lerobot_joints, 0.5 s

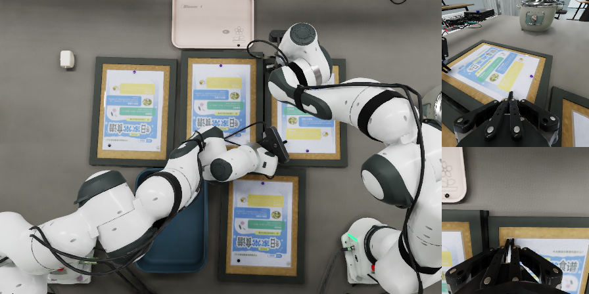R joints 25 41 1 -100 -2 140 28, 592 -224 26, 0 0 -100, 0 -100 0, 9. L joints -68 58 5 -93 11 197 -13, 337 -230 27, 30 -65 -70, -91 -42 0, 0. Camera 209 -1 1267, 9 0 -100, 0 -100 0
{"right_j1.pos": 25.0, "right_j2.pos": 40.5, "right_j3.pos": 1.1, "right_j4.pos": -99.5, "right_j5.pos": -1.6, "right_j6.pos": 140.1, "right_j7.pos": 28.3, "right_grip.pos": 11, "left_j1.pos": -68.0, "left_j2.pos": 57.9, "left_j3.pos": 5.2, "left_j4.pos": -93.4, "left_j5.pos": 10.6, "left_j6.pos": 196.9, "left_j7.pos": -13.4, "left_grip.pos": 0}

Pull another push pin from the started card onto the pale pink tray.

{"right_j1.pos": 25.9, "right_j2.pos": 37.8, "right_j3.pos": 1.4, "right_j4.pos": -95.4, "right_j5.pos": -1.3, "right_j6.pos": 137.9, "right_j7.pos": 29.2, "right_grip.pos": 0, "left_j1.pos": -67.9, "left_j2.pos": 58.3, "left_j3.pos": 5.1, "left_j4.pos": -93.3, "left_j5.pos": 10.8, "left_j6.pos": 196.5, "left_j7.pos": -13.2, "left_grip.pos": 0}
